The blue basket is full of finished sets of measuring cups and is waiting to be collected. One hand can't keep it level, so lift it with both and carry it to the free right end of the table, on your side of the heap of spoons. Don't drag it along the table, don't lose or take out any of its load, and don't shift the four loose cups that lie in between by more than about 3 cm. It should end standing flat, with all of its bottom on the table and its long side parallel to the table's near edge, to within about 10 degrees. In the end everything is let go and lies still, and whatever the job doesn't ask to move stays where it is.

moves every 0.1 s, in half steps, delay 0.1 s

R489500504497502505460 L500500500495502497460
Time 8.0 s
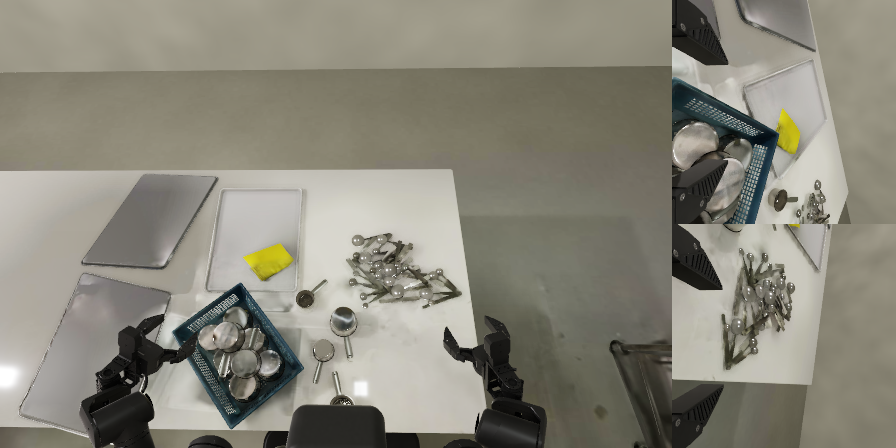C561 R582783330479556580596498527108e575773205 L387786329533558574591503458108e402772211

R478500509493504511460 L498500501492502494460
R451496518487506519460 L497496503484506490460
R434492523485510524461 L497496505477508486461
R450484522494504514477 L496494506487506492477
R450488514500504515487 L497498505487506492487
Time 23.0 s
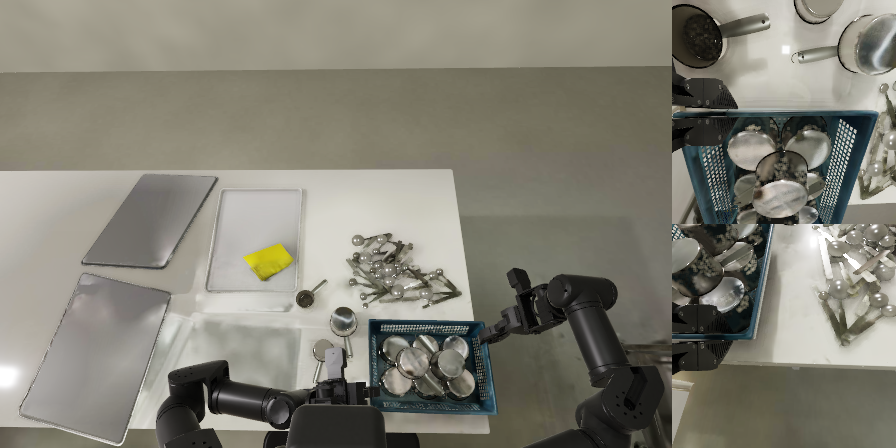C561 R600804319459590486591541500007e623711265 L521804284543589515590457500008e406764274

R494520500 L504516499
R493516498 L503512497
R493514498 L503508497
R494512496 L505506496
R494510496e499490503 L505506496
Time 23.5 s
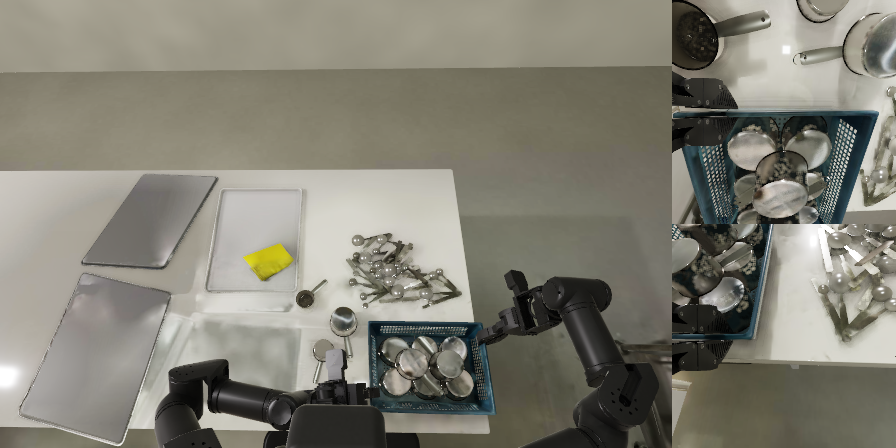C561 R600808319459590486591541500007e622712266 L521808285543589515590457500007e406763275

R495510497e499490504 L505506496e503494510
R496508499 L505504496e504492511
R495508497 L503502497
R494506496 L503500497
R494506496
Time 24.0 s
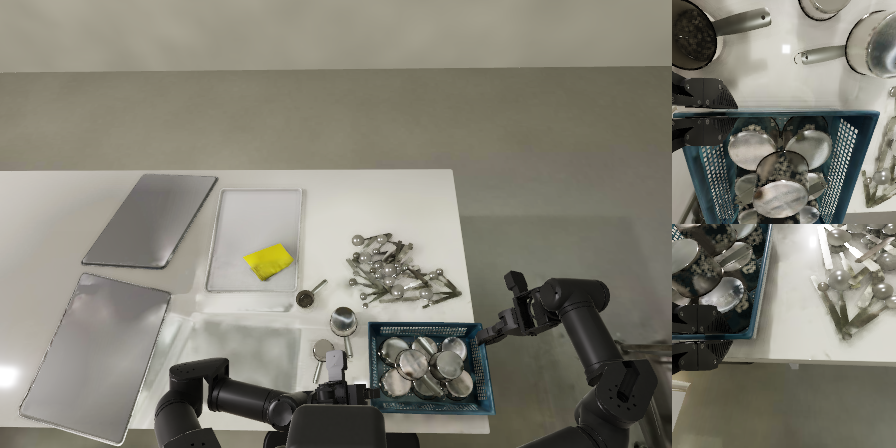C561 R600809319459590486591541500006e622711266 L521810284543589515590456500008e406762276

R494506496
R494506496
R494506496
R494506496
R494506496
R494506496
R494506496499500503530 L503498497500500500527
R494504496499500503530 L501498497500500500527
R503496497498500501524 L496492495500500500522
R510490497499500498509 L489488493501500502508
R520464504 L477464488
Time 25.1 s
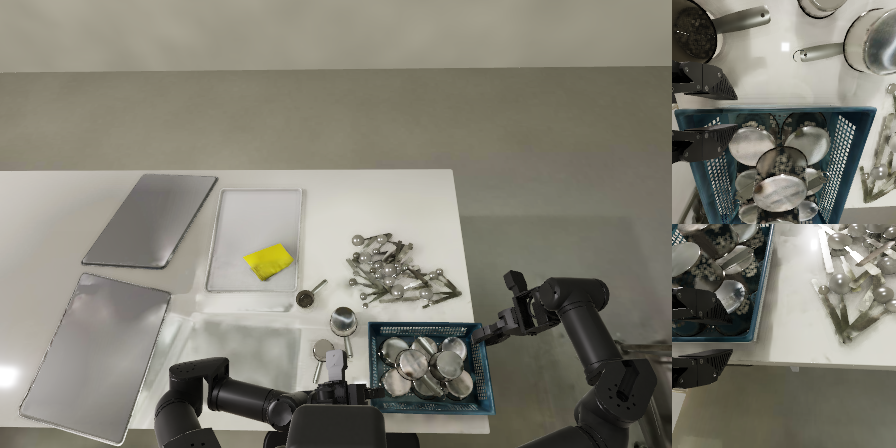C561 R599808320458590486591542500033e622711267 L521808284544589515590456499032e405761277

R532442507 L468444485
R536430514 L465432482e477472514
R535430512 L465432482e478468516
R521460508 L479460488
R509490501 L492490494
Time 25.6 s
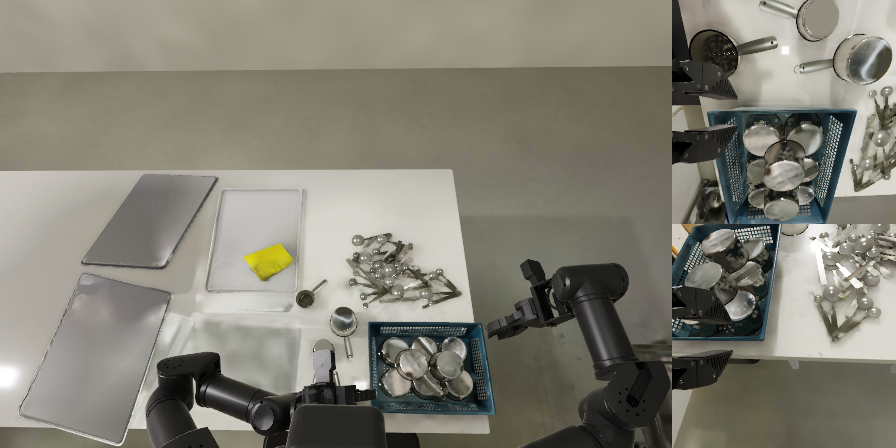C561 R606793322458590486591542501034e622706267 L514793282544589516590456499033e401756279

R503504495 L494506496
R503506495 L494506496
R503506495 L496506495
R503506495 L496504495
R503506495 L496504495
R503506495 L496504495
R503506495 L496506495
R503504497 L496506495
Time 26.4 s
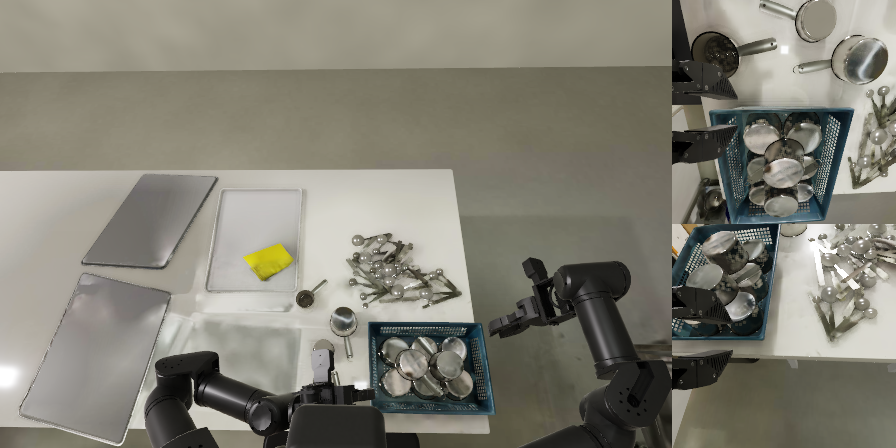C561 R606793322458590486591542501034e622705267 L514792282544589516590456499033e401756279

R503502497 L498504494
R502502499 L498504494
L498504494
L496504495
L496504495
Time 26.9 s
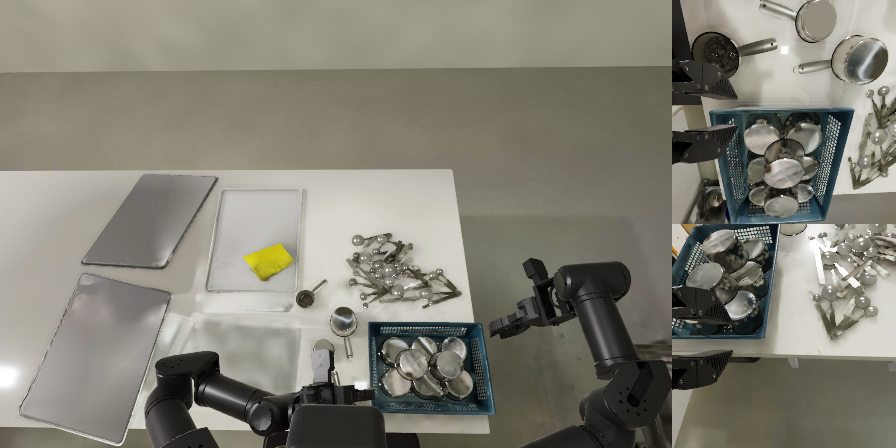C561 R607793322459590486591542500034e622705267 L514792282544589516590456499033e401756279

L499504496
L499504496
L499504498
L499504498
L499504498
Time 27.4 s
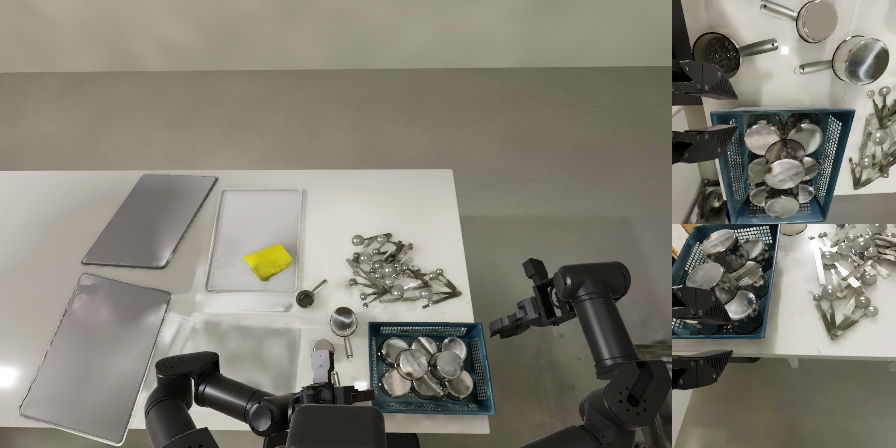C561 R607793322459590486591542500034e622705267 L514792281543589516590456499033e401756279

L497502499
L497502497
L499502498
hold
hold
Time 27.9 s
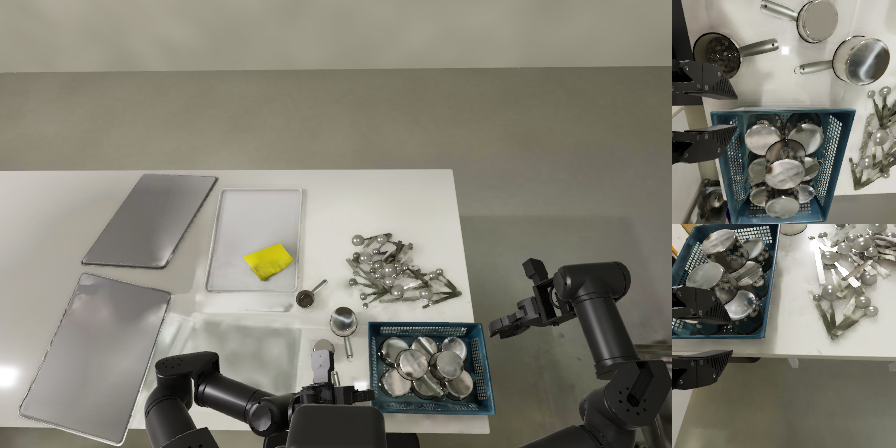C561 R607793322459590486591542500034e622705267 L514792281543589515590456499033e401756279

L497504499
L497504499
done
